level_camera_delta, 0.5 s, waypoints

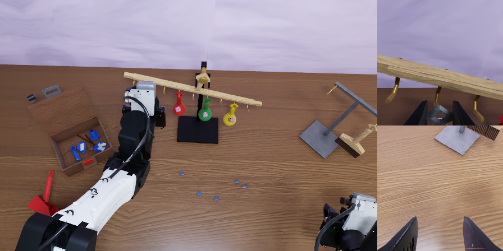R 360 665 132, 16 62 77, 98 0 -21, 38. L -93 599 422, 5 12 99, 100 0 -5, 24. Camera 849, 2 88 47, 100 -2 0

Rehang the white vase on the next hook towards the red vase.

R500500500500500500501 L499505510498500501494
